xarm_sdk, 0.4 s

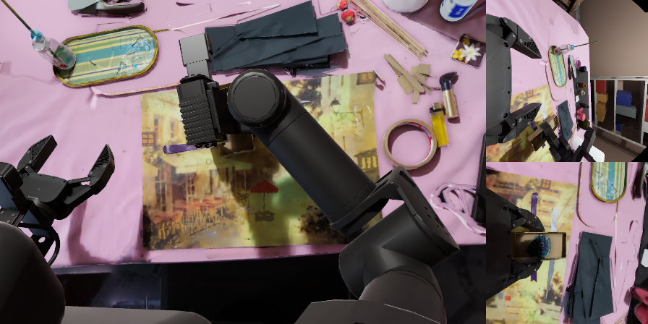R 323 -40 28, 14 3 -99, 19 -98 -1, 68. L 275 208 141, 83 -15 -54, -17 -99 2, 108. Camera 151 -204 847, 11 17 -98, 1 -99 -17
right.set_servo_cartesian([323.1, -40.2, 27.8, -179.7, -8.4, 11.0])
right.set_gripper_position(534)
left.set_servo_cartesian([275.4, 208.1, 140.8, 177.6, -57.0, -7.6])
left.set_gripper_position(850)

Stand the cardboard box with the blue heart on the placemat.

right.set_servo_cartesian([322.8, -44.0, 35.3, -179.7, -8.5, 11.0])
right.set_gripper_position(449)
